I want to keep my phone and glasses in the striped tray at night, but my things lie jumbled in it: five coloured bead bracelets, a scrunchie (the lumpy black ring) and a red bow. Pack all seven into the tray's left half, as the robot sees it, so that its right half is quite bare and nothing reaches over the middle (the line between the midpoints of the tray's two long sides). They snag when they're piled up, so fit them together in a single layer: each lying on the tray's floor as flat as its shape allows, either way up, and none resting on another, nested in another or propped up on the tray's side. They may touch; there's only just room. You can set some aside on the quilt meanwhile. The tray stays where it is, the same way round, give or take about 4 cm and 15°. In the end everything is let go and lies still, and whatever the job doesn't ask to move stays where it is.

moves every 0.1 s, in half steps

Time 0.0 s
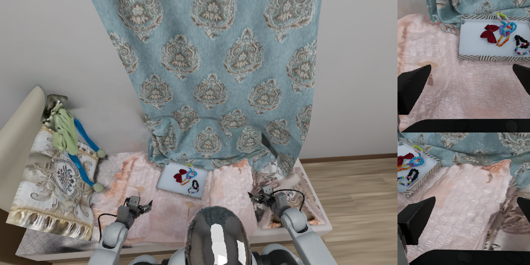C548 R580768380469558575593503536099e631723237 L423772368516559579598500480099e397728221

L513516522496496499469
L527532542492490499469
L526524536494494499478e466506558
L528524536492494499495e463498566
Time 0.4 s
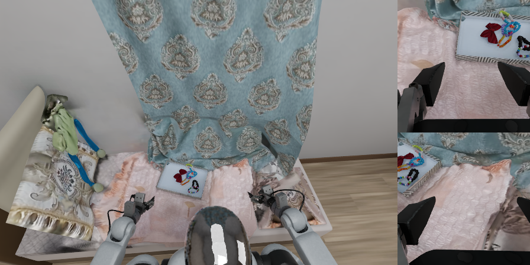C548 R580768380469558575593503536099e631723237 L427777374512563577599498486068e395732230

L527536544490492501500
L534536549490492499500
L532538550490490499500e501538583
L534538553490490499500e486518593
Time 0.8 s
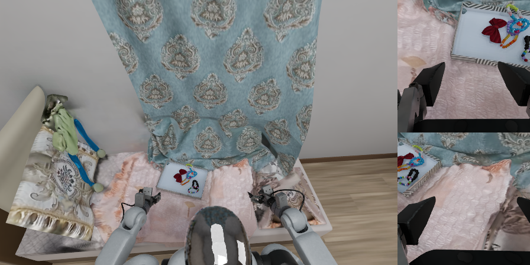C548 R580768380469558575593503536099e631723237 L433785384507568573600497493068e394740246

L530536550490490501500
L530536550490490501500
L534540551490490499500e509520590
L530540550490490499500
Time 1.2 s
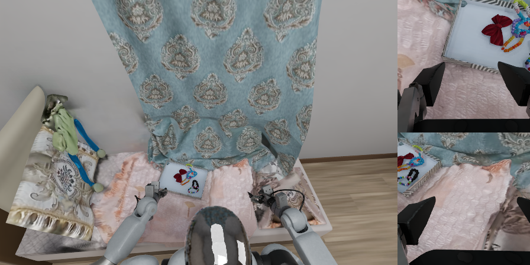C548 R580768380469558575593503536099e631723237 L440792394502574568600496501068e395744264

L530538550490490501500
L532540550490490499500e528518582
L530538550490490499500
L526540550490490501500
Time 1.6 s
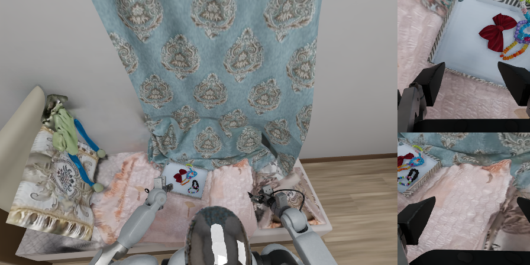C548 R580768380469558575593503536099e631723237 L446800404498578562600496509068e402749280

L532542550488490500500e540512580
L528542548488488500500e534502579
L526538552490488501500
L526540550490490499500
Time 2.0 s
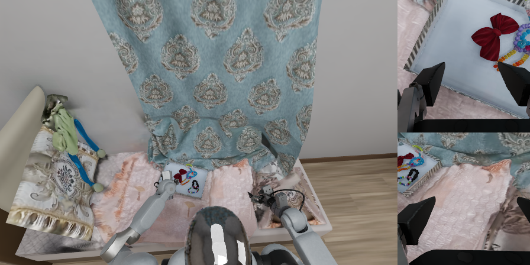C548 R580768380469558575593503536099e631723237 L453807414494583556599496516068e411751295

L525540543490490499500e536492567
L511528528492492501500e509478554
L507518523494494503500
L511518526496494501500
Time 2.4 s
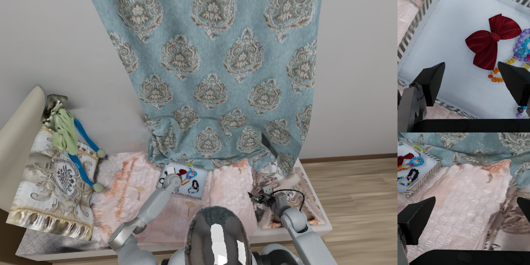C548 R580768380469558575593503536099e631723237 L457813420491585551598498522068e416749305

L517520522496496499500e511480540
L508518517496496499500e497472540
L500510518
L500508514498496502500
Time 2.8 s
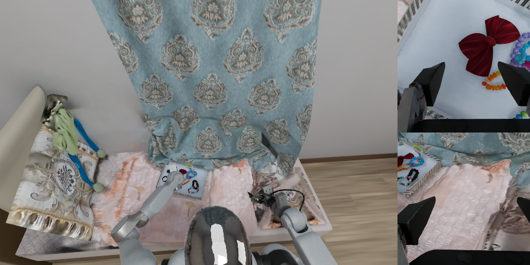C548 R580768380469558575593503536099e631723237 L459816424490587549597498524068e418745312

L509510509
L509508511496498499500e496472532
L505508511e492466533
L496502516
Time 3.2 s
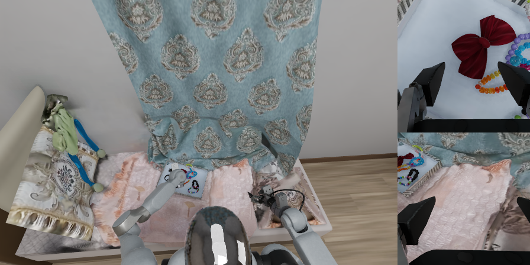C548 R580768380469558575593503536099e631723237 L461817426489588547597498525068e419742316

L497504506
hold
L504500501
L504500501
L504500501
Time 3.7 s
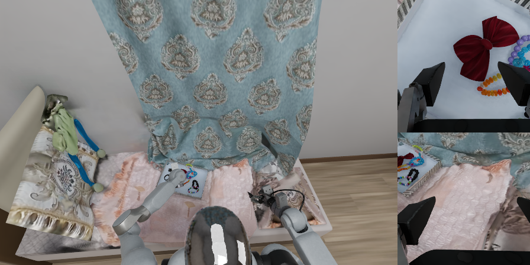C548 R580768380469558575593503536099e631723237 L460818426489588547597498526068e419742317

hold
hold
hold
L499516510500498498500
L497530520
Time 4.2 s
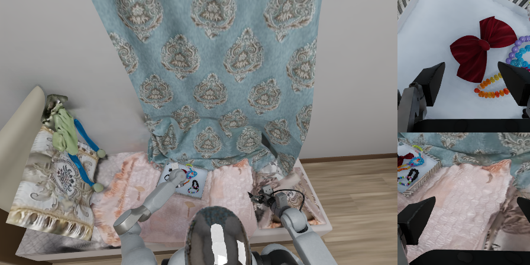C548 R580768380469558575593503536099e631723237 L461820428490588547597497526068e419742318

L492532519502500498500
L490526515e498486514
L491522511e498482518
L491516511
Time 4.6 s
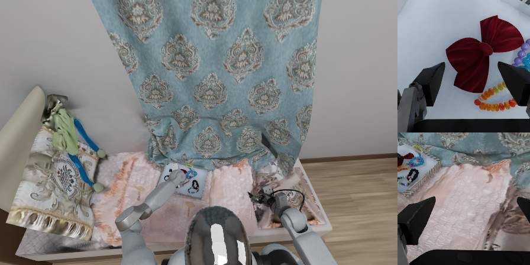C548 R580768380469558575593503536099e631723237 L460825431491587548597496526068e421740320

L491512509
L497512506
L495510507
L495512507e502488514
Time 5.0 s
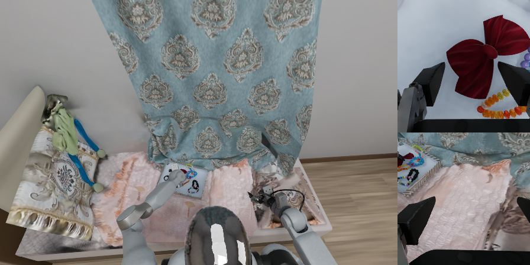C548 R580768380469558575593503536099e631723237 L460827432491587548597496526068e422740321

L497510508e500486514
L495504505500500502494
L496500501500500500494
L500500500500500500488
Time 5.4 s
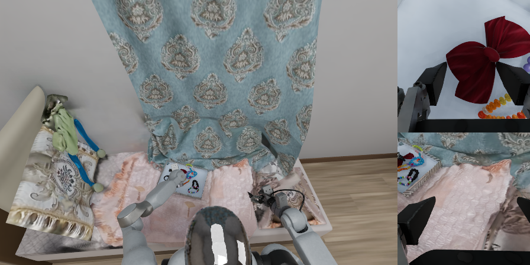C548 R580768380469558575593503536099e631723237 L460828433491587548597496526062e422738323

L500500500500500500488
L498500500500500500488
L498500500500500500488
L498500500500500500488
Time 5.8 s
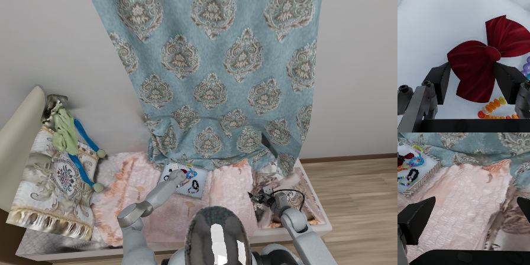C548 R580768380469558575593503536099e631723237 L460828433491587548597496526053e422738323

L498500500500500500488
L498500500500500500494
L498500500500500500494
L498484498500500500494
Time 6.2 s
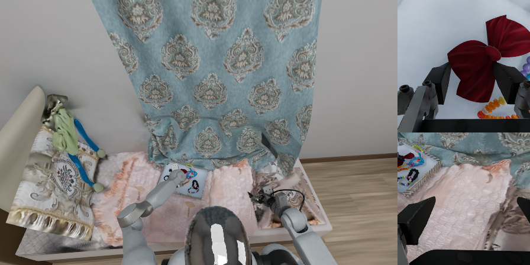C548 R580768380469558575593503536099e631723237 L460828433491587548597496526052e422738323

L500468498500500500504
L489456509500494500500
L478452517502490502500
L454466528502484502500
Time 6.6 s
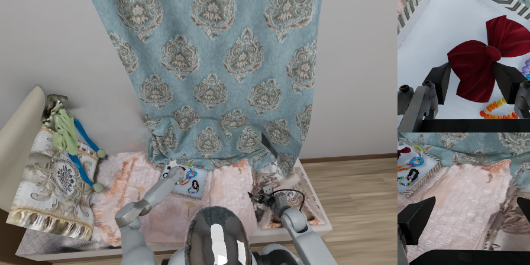C548 R580768380469558575593503536099e631723237 L457821434488587548596497529052e420737323

L448482530500480502500
L448490528499480504500
L463494521500486502500e508482519
L470496516500488502500e504482517
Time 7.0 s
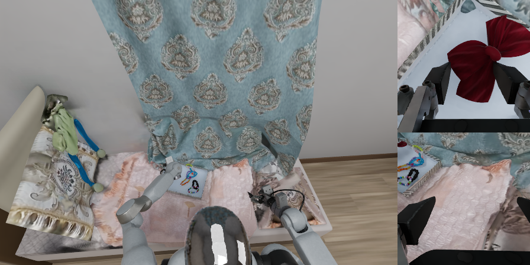C548 R580768380469558575593503536099e631723237 L448819439482587546591498540052e422734326

L470494516501490504500
L480496512500492502500
L485498508
L485498508500494500500
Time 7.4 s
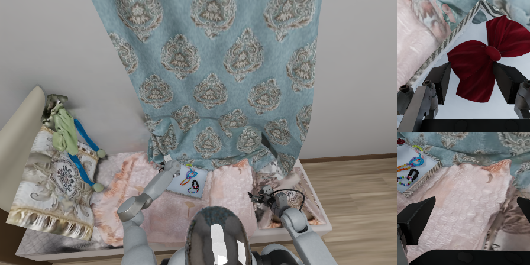C548 R580768380469558575593503536099e631723237 L443818441478587545589499545052e423732328

L487498508500494500500
L491496509500494500500
L489496509
L491498505
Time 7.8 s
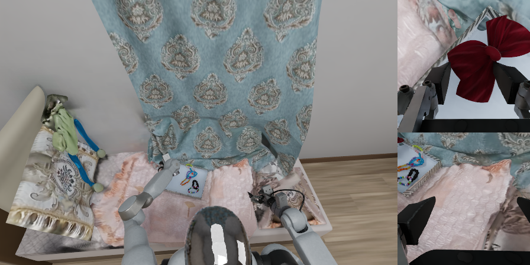C548 R580768380469558575593503536099e631723237 L440818443476586544587500548052e424732329

hold
hold
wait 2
L502512500500498498500
L502526500502498496500
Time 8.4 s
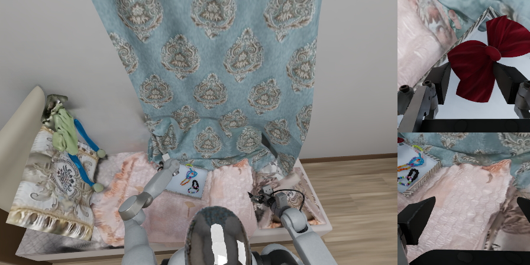C548 R580768380469558575593503536099e631723237 L441819444477586545587498549052e424732330

L500522498
L497524494
L498522498
L500524498
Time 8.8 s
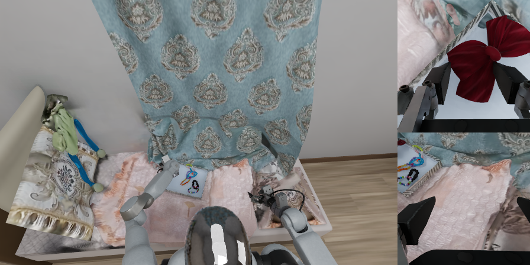C548 R580768380469558575593503536099e631723237 L440822444478586545587497549052e426733329

L499524496
L499518496
L499516496
L500518498
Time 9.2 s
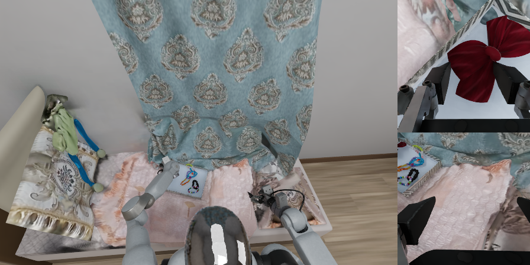C548 R580768380469558575593503536099e631723237 L440825444477586545587497550052e427733330

L500520498
L499514496498500500514
L497506496500500500511
L500504498500500500507
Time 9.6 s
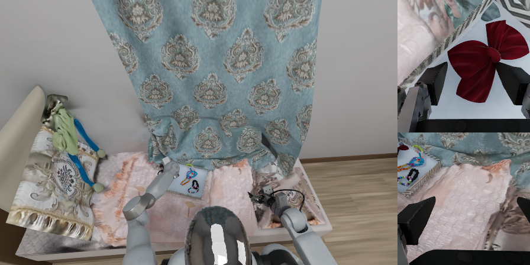C548 R580768380469558575593503536099e631723237 L440827444478586545587497549062e428734330

L500504498
L498504498
hold
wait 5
L508474483
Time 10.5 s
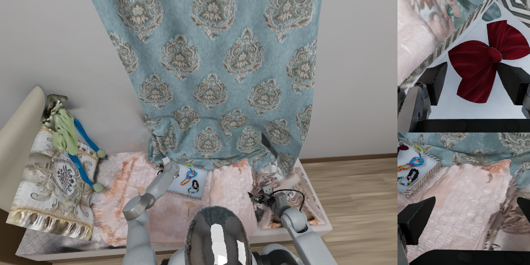C548 R580768380469558575593503536099e631723237 L440827443477587545587497550062e427734329

L516448470
L543450465502508500494
L563468464504514501494
L566482456502516502488
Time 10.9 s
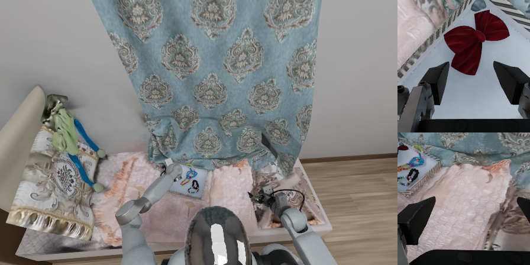C548 R580768380469558575593503536099e631723237 L448819435479586546589498545056e421735325

L562490458501516504488
L563494462503516504488
L566500458501518504488
L540500473499510504488
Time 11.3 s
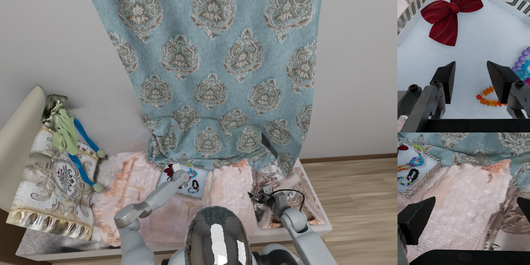C548 R580768380469558575593503536099e631723237 L459818428481585549593500536042e419737322

L538498475501510504488e504516486
L548498468501514504488e504520484
L568504456500518502488
L543500475502510502491
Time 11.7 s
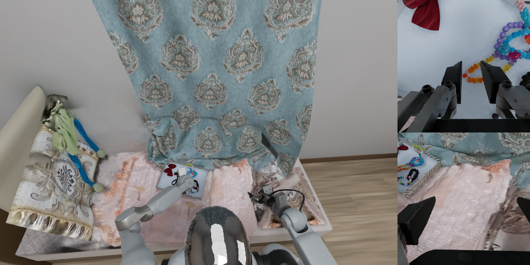C548 R580768380469558575593503536099e631723237 L469819421484584551596503527024e420740319

L542498473502510502495
L551498466501514504500
L564502458501518504500
L542502473501512504500
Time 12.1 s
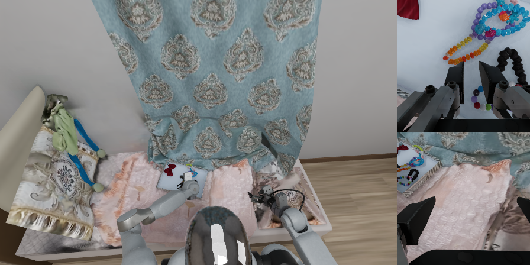C548 R580768380469558575593503536099e631723237 L479819415486583554598505518021e421742318

L540500473501510504500
L549498466501514504500
L564500460501516504500
L542500473502510502500
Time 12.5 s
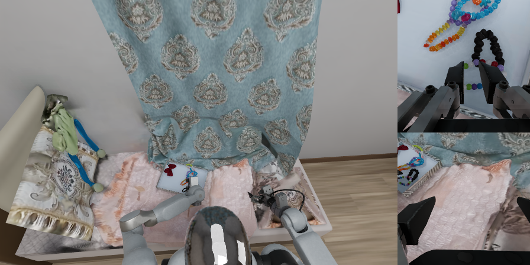C548 R580768380469558575593503536099e631723237 L489819409488582556599508509021e423743318

L533500478500508502500
L529500479500508502500
L531500480502510502500
L524500483502508502500
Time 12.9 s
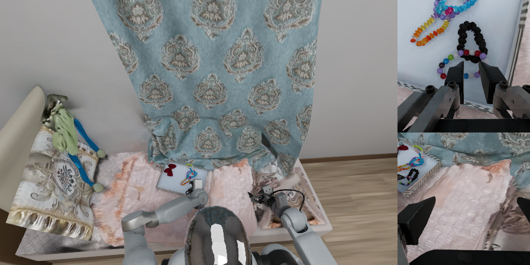C548 R580768380469558575593503536099e631723237 L493819406490582557600509504021e424744318

L520500484
L518498488500504502500
L513500492
L511500491500504502500
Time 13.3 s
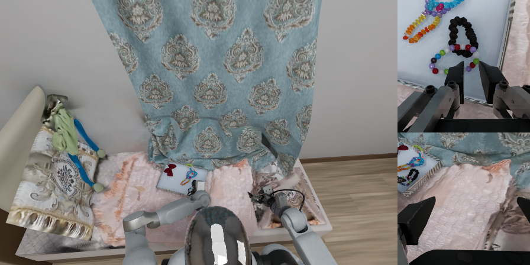C548 R580768380469558575593503536099e631723237 L497819403491582557599510501021e426745318

L511498491
L513498490502504500500
L509500493
L502502496
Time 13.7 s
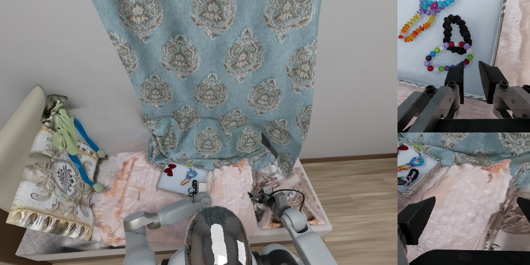C548 R580768380469558575593503536099e631723237 L499819402492581558599510499021e426745318

hold
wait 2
L497512510
L496524518
L493526519
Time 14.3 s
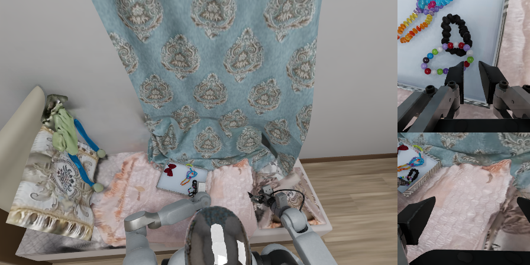C548 R580768380469558575593503536099e631723237 L499821403493581558599510499021e427745318

L496514512
L497512510
L498512512
L498512512
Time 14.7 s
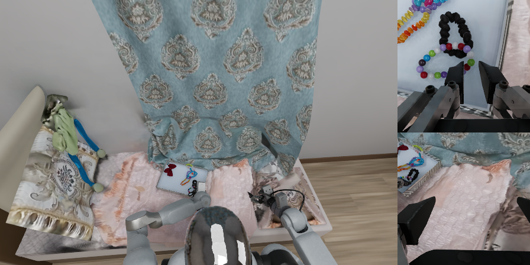C548 R580768380469558575593503536099e631723237 L499825405492582557599510499021e428746319

L498510512
L499506510
L497506510
L499508510
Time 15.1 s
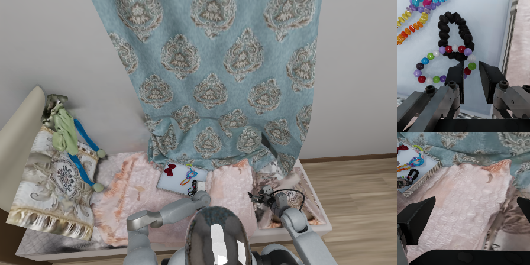C548 R580768380469558575593503536099e631723237 L498827407492582557599510499021e429746319

L499506508
L499502504502500500494
L499498504502500500494
L500500500500502500490
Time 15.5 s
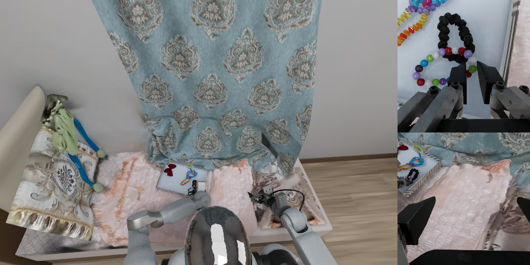C548 R580768380469558575593503536099e631723237 L498828408492581558599510499015e429746319

L500500500500502500491
L500498502500500500492
L498498502500500500494
L498498502500500502495
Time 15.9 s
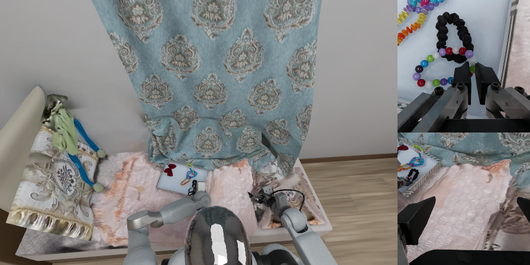C548 R580768380469558575593503536099e631723237 L499828408493581558599510498009e429746319

L500480500500500500495
L500462498500500500504
L495448511500506500500
L485442524498512502500
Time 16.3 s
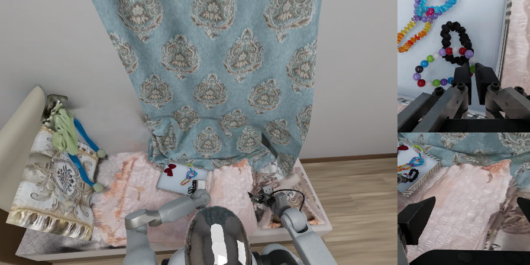C548 R580768380469558575593503536099e631723237 L498821408494582557599511495009e426743321

L470458543493522505500
L465478554491530505500
L450490558491530507500e462422544
L444496559493530509500e470414549
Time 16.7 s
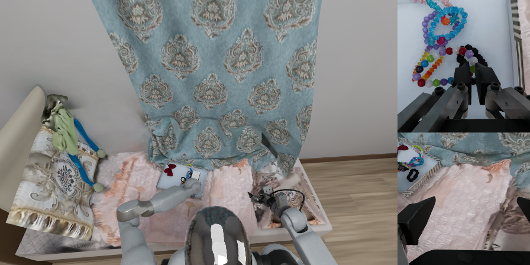C548 R580768380469558575593503536099e631723237 L492817418504585552595512472009e419731327

L448494562493530511500
L446496562493530511500
L446496562491530509500
L444494561491528509500e512418546
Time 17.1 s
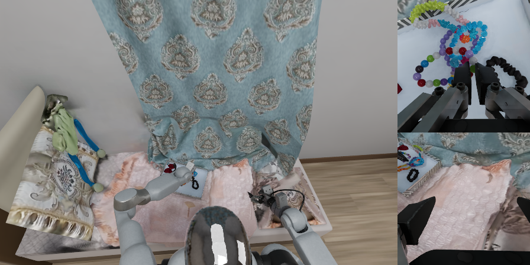C548 R580768380469558575593503536099e631723237 L484817428511589544585514449009e418717335

L446494560493524509500e522420547
L453492554495522509500
L460494543497518508500
L472496527499508504500
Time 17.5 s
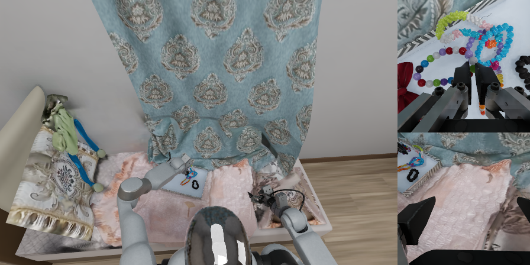C548 R580768380469558575593503536099e631723237 L477816437513591538575516436009e423706342

L479498522498506502500e520472517
L485498520498510502500e528468520
L481492526499508506500
L481494522499506504500
